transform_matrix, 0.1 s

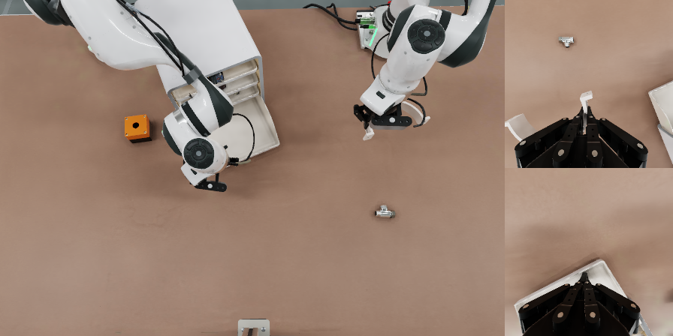R 477 -92 31, -30 3 -95, -12 -99 1, 0. L 424 350 185, 2 -1 -100, -6 -100 1, 9. Camera 865 30 1038, -34 -2 -94, 0 100 -2
right matrix: 0.945 -0.122 -0.305 0.477 -0.118 -0.992 0.033 -0.092 -0.306 0.005 -0.952 0.031; gripper: 0.000
left matrix: 0.998 -0.056 0.022 0.424 -0.056 -0.998 -0.007 0.350 0.022 0.005 -1.000 0.185; gripper: 0.009

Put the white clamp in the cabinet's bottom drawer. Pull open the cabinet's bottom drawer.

right matrix: 0.944 -0.122 -0.308 0.477 -0.117 -0.993 0.035 -0.091 -0.310 0.003 -0.951 0.033
left matrix: 1.000 0.006 -0.002 0.420 0.006 -1.000 0.004 0.331 -0.002 -0.004 -1.000 0.189; gripper: 0.001
